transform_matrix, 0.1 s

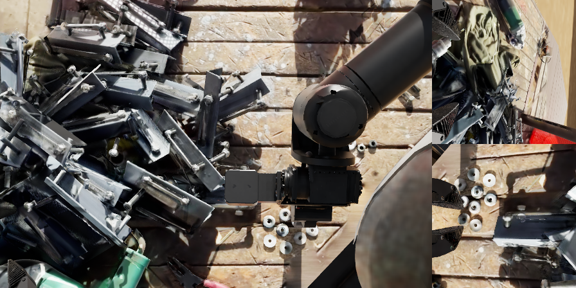R 124 36 19, -1 -1 -100, 69 -72 0, 26. L 375 445 199, 74 -32 -59, -39 -92 2, 92. Camera 152 207 1018, 14 -14 -98, -70 -71 0
right matrix: 0.721 0.693 -0.007 0.124 0.693 -0.721 -0.010 0.036 -0.012 0.002 -1.000 0.019; gripper: 0.026
left matrix: 0.552 -0.387 0.739 0.375 -0.217 -0.922 -0.321 0.445 0.805 0.016 -0.592 0.199; gripper: 0.092

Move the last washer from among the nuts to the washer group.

right matrix: 0.704 0.710 0.001 0.125 0.710 -0.704 -0.001 0.026 0.000 0.001 -1.000 0.040; gripper: 0.025
